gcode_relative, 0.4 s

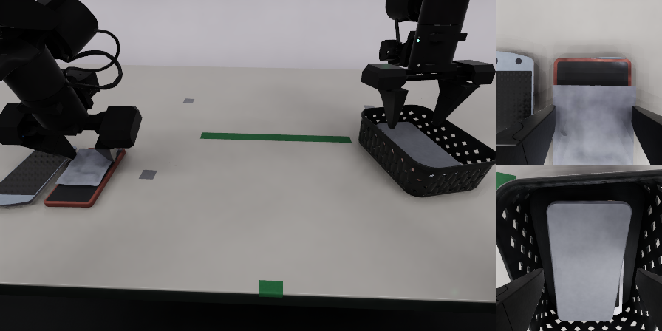R 355 -258 68, -14 -3 -99, 17 -99 0, 79. L 295 267 27, 35 1 -94, 0 -100 -1, 63. Camera -100 10 302, 81 1 -59, 2 -100 1

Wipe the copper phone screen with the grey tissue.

T1 G91 G1 X0.0 Y0.0 Z0.0 A0.0 B0.0 C0.0 S79.8
T2 G91 G1 X-33.3 Y-0.3 Z0.5 A0.0 B-3.2 C-0.1 S58.4
